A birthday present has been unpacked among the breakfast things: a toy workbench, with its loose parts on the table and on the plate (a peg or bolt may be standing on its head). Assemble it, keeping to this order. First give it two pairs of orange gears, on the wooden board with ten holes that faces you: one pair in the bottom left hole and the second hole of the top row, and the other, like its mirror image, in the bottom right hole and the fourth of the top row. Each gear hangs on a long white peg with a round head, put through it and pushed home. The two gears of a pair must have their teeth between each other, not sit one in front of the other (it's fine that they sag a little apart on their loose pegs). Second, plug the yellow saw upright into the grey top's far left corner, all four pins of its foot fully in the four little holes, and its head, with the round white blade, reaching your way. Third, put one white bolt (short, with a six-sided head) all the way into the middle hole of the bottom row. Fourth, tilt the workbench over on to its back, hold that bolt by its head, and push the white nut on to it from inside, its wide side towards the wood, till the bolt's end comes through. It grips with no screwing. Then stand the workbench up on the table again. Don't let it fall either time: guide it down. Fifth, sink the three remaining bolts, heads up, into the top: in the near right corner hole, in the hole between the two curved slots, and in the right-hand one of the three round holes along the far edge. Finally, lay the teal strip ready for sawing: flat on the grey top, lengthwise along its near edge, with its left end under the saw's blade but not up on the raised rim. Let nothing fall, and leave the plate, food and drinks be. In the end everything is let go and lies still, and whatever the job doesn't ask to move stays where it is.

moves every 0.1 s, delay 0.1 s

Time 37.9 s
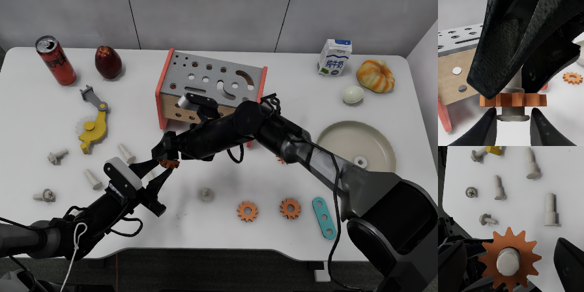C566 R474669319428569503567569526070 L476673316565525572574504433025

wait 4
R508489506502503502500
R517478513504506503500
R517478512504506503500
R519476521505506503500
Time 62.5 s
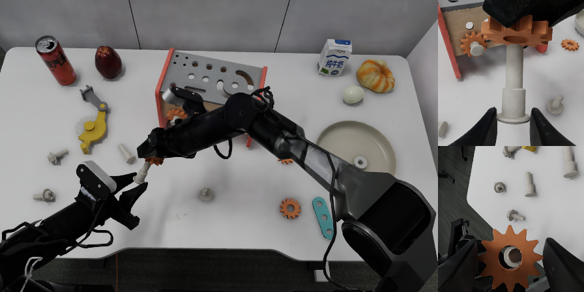C566 R466660315422562497559575530051 L463673307559548564576492436024

R497509497498499499490
R496509496
R496509496498499499490
R495509494498498499490
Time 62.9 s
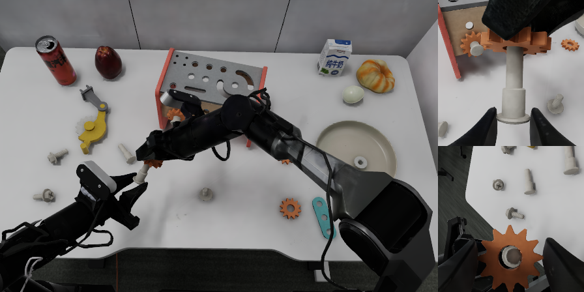C566 R466661314423563495559575529051 L463673307559548564576492436024

R495510494
R496508496
R497506498
R498505499
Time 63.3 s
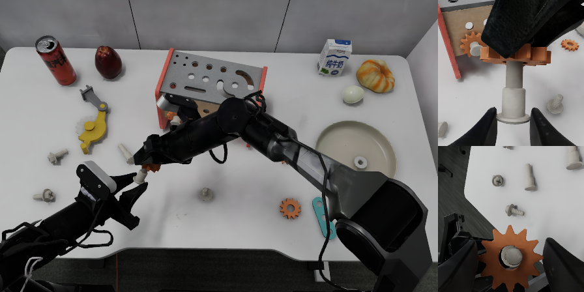C566 R465662313423563494559575530051 L463673307559548564576492436024

R499505499
R499505499
R499505499
R499504499
R500504499
R500503500
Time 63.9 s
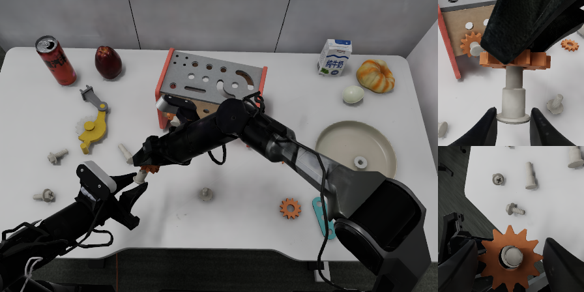C566 R464663313423563493559575529051 L463673307559548564576492436024

R501502500
hold
hold
hold
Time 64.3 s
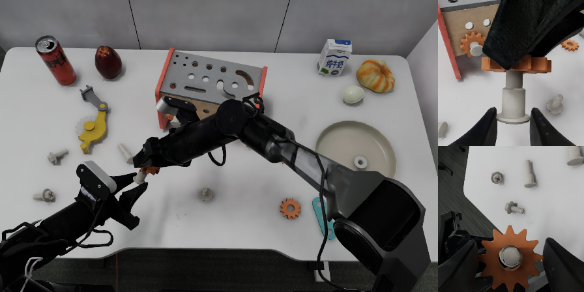C566 R464664312423563492559575529051 L463673307559548564576492436024

hold
R499500500500499499490
R497501500
R496502498
R496503496500499499490
R496503496
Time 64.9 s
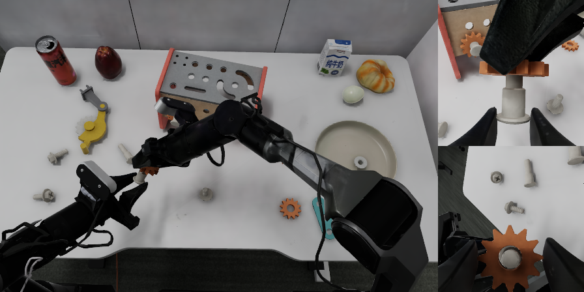C566 R463665312423564492559575529051 L463673307559548564576492436024

R496504496500498499490
R496506496
R496505496500498499490
R496504496
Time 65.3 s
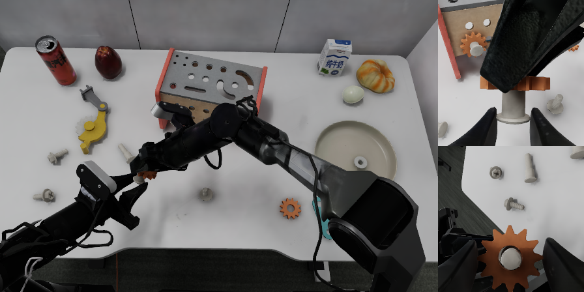C566 R462666310424564490560575529051 L463673307559548564576492436024

R495504494500498499490
R495504495
R496502497
R498500498
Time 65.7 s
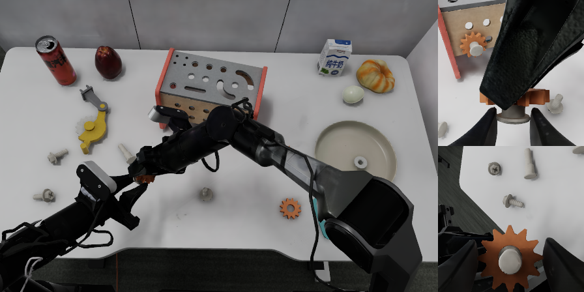C566 R461668309425565488560575530051 L463673307559548564576492436024

R498499500
R498499500
R499499500
R499498500
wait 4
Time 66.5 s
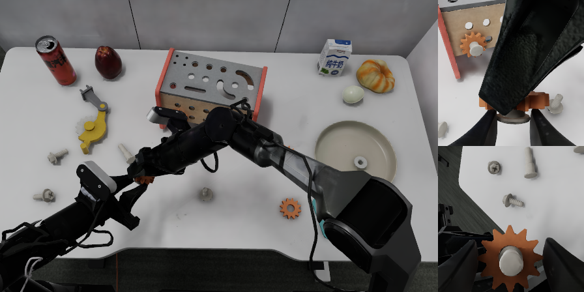C566 R461668309425565488560574530051 L463673307559548564576492436024

hold
R499499500500500500520
R499499500500500500520
R500499500500500500517
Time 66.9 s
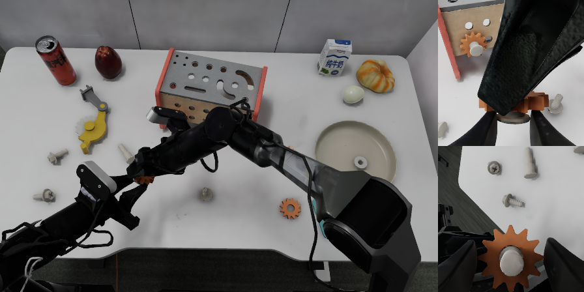C566 R461667309425565489560574530068 L463673307559548564576492436024

hold
R501502501
R501502501
R501502501
R501501501
hold
R509491509501502501500
R517481516502505502500
R517480516502505503500
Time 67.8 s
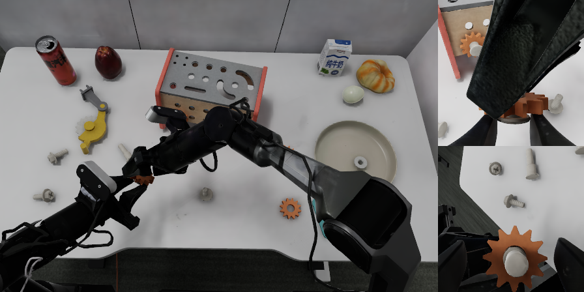C566 R462666310424565490560574530070 L463673307559548564576492436024

R521479522504506503500
R522482527504507502500
R522484528505507502500
R522490533506506501500 L499499510498498501490
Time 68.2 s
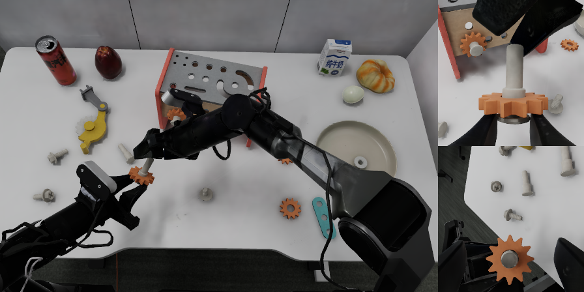C566 R468661318422563499560575528070 L463673307559548564576492436024

R521496536507504500500 L497498519497495503490
R521499540507503500500 L497496526496493505490
R515500531506502500500 L497498521496494504490
R517500530506499500500 L498500523494492505490
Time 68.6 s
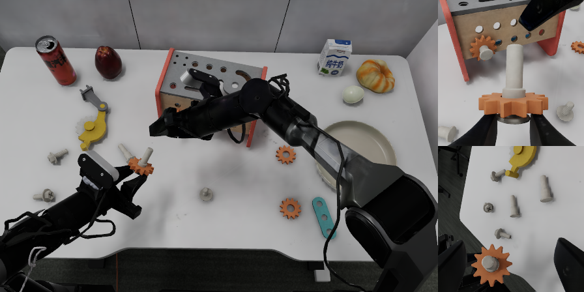C566 R475660330422563507562573529070 L462672314553553566580494440024

R519498531508497500500 L500500527492491505490
R523495536510495500500 L500499532491490506490
R519496528508496500500 L500500524493492505490
R518498528509496499460 L501502520492493504490
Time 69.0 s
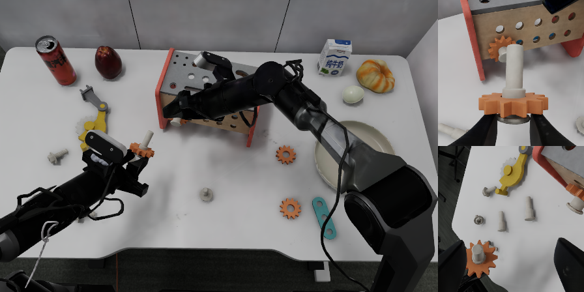C566 R481659340422562511561570537070 L462672323543561567586495450024

R518499530510496499460 L503504520491492505490
R521500536513496498460 L505503524489491505490
R518500528510498499464 L504502517491493504490
R516505528509501498477 L506504514490495504490
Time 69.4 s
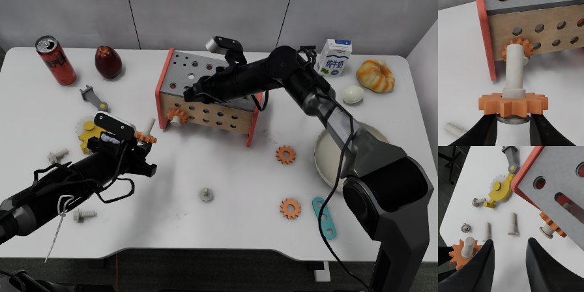C566 R487659350423562516561564547005 L463672330533569564591495459024

R515510531509503497500 L509506513489495505490
R516514537510505496500 L511507515487494505490
R515520535508506495500 L516509513483493506490
R513523530505506496500 L521512511480492506490
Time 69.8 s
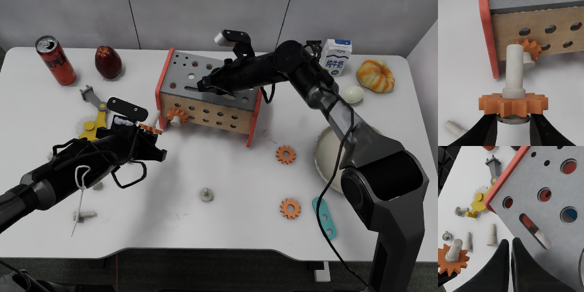C566 R492664359426563522565558549000 L466675335525579556594495466024

R508523519502504497500 L527514504477493506490
R505520511500503498500 L529515499476495506490
R503512507 L520511496483497504490
R502510505500501499500 L518509493485499503490
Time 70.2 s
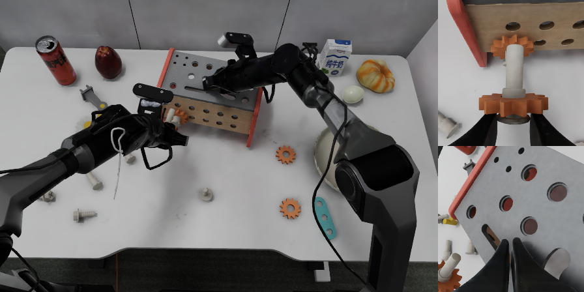C566 R493671362428566524568557547000 L475679336516591537596494474024

R502511504499501499500 L518507493487500503490
R502512503 L519506493488500503490
R502512503 L514504494491500502490
R502512503 L509503499495500501490
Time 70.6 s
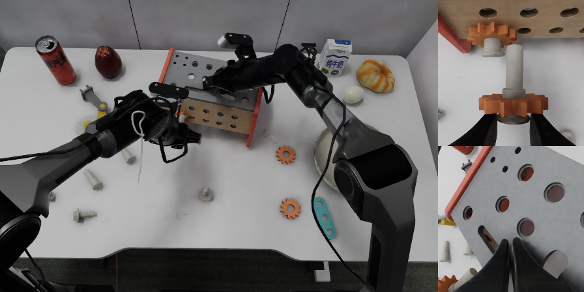C566 R493671363428566524568557547000 L480681335512596526597494476024

R503512503 L506502504
R502512503 L505502507
R502512503 L504501507
R502512503 L503501508499499500490
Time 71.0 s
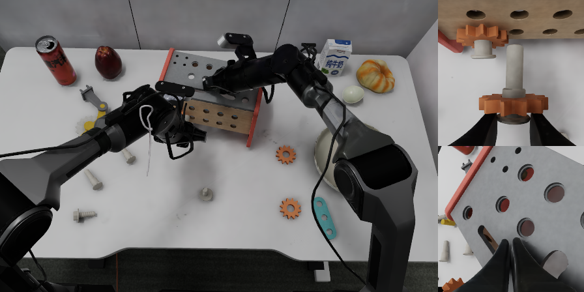C566 R493671363428565524568557547000 L482682336512596524597493476024

R503511502 L503501508
R503511501 L502501507
R503510501 L501500504
R503510500
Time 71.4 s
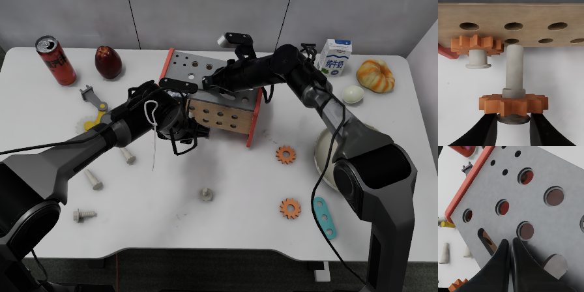C566 R493671363428565525567557547000 L483683338513596524597493477024

R503510500
R503510500498500498500
R503510500498500498500
R503509500498500498500
R503509499498500498500
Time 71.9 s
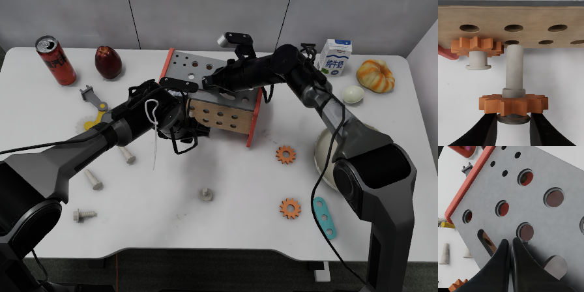C566 R493671363428565525567557547000 L483682338512596523597493477024

R503509499498500498500
R503509499498500498500
R503510499498500498500 L499500501
R503509499498500498500 L499499502501500499490
R503509499498500498500 L500499505
R503509499498500498500 L502500507
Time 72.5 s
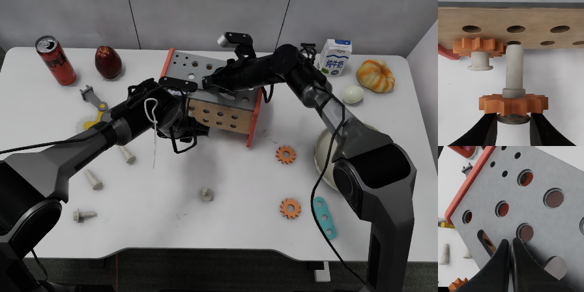C566 R493671364428565525567557547000 L483682339512596523597493477024

R503509499498500498500 L503500508502499499490
R503509499498500498500 L503500508
R503509499498500498500 L503500509
R503509499498500498500 L503500510
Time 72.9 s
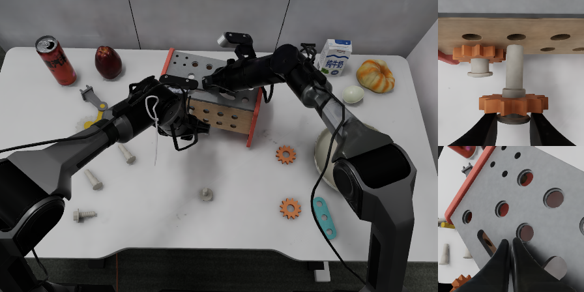C566 R493671364428565525567557547000 L483683341513596524597493478024

R503509499498500498500 L503500510
R503509499498500498500 L503501509502499499490
R503509499498500498500 L502501508
R503509499498500498500 L502502508
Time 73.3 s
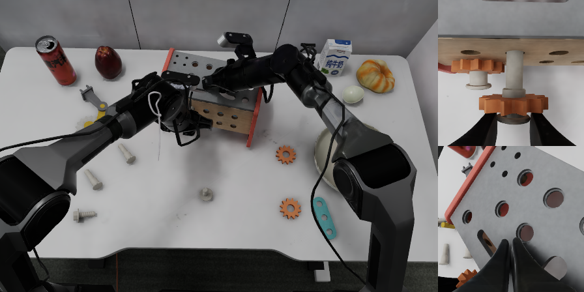C566 R493671364428565525567557547000 L484683343513596525597493478024

R503509499498500498500 L503501510
R503509499498500498500 L503502510501499499490
R503509499498500498500 L503501510
R503509499498500498500 L502501509501499499490
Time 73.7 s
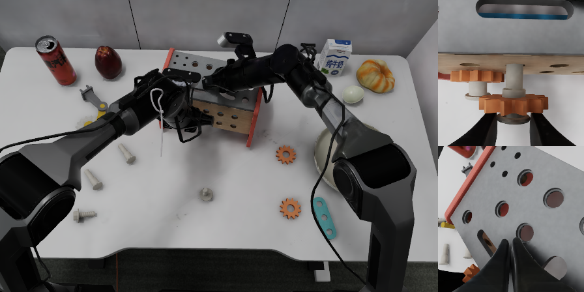C566 R493671364428565525567557547000 L485684346513596526598492479024

R503509499498500498500 L502501508
R503509499498500498500 L502501507501499500490
R503509499498500498500 L502501508
R503509499498500498500 L502502507501499500490
